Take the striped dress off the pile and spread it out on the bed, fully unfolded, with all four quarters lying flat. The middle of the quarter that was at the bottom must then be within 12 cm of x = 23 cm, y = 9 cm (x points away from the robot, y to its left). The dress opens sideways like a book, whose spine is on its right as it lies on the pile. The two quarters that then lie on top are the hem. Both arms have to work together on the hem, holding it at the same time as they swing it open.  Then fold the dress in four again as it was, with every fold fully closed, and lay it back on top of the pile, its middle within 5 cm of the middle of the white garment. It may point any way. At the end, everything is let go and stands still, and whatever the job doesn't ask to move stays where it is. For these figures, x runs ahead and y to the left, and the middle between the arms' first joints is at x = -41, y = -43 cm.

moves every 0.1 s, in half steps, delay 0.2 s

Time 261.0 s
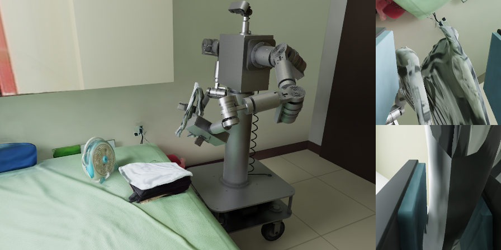C520 R507615623499465406596526489013e544620739 L509618525457549576417446487040e597565489

R496510505497498490490 L503528498505490494500
R494510505499498488490 L503528498505490494500
R494510502500500490490 L504526499502492493500
R495510504498500491490 L504526499502494493500
R495508504498500491490 L506528498504494495500
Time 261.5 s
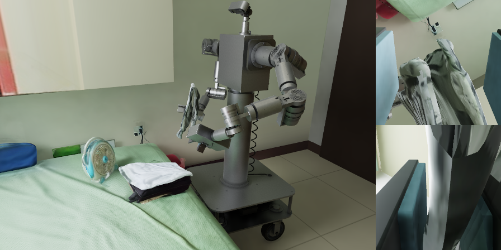C520 R506617625496463407598515490013e543620740 L510625524453548574416451478040e599568489

R495508504498500491490 L507528500502492496500
R495508504497500490490 L509528498501492494500
R492508503500500490490 L509528498502492493500
R495508504500500490490 L507526500504492495500
R495508504498500491490 L507526500502494496500
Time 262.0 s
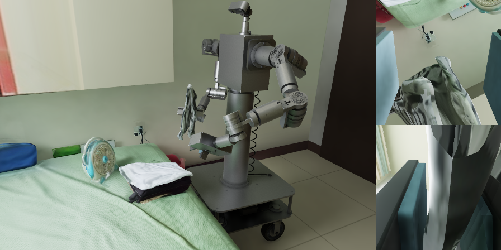C520 R505619626494462408599505491013e544620739 L512632523450549572415456470040e601571490

R495508504498500491490 L509526498501494494500
R495508504498500491490 L509526498501494494500
R495508504498500491490 L510528500501494494500
R495508504500502490490 L510526500502494496500
R492508503500502490490e493500508 L512526499502494496500
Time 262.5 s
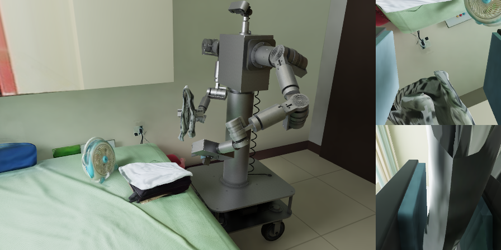C520 R504622627491461408600496492013e545620739 L513639523448550569415461464040e603573491

R494508505497500490490e488500504 L512528499501494494500
R498510504498500491490 L510528500501494494500
R495510504498500491490 L510526500501494494500
R494508502498500491490 L512526499501494494500
R492510503500500490490 L512526499502496496500
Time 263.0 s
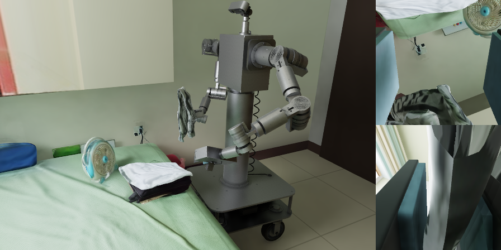C520 R503624628486461409599486491013e545620739 L516646523446551567416465459040e605575491

R494508505500500490490 L513526500502496496500
R495508504498502491490 L512526499499494496500
R495508504498502491490 L512526499499494496500
R495508504498500491490 L513526500501496494500
R494510505498500491490 L513524500501496494500
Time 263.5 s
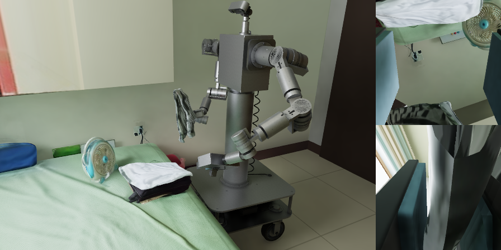C520 R502625629483461410597477492013e545620738 L519653523445553564417469454040e607578493

R492510503500502490490 L513524500502494496500
R492508503500502490490 L516526501501494494500
R495508504498500491490e492500506 L513526500499496496500
R495510504498500491490 L513524500500496497500
R495512504500500490490 L513524500502494496500
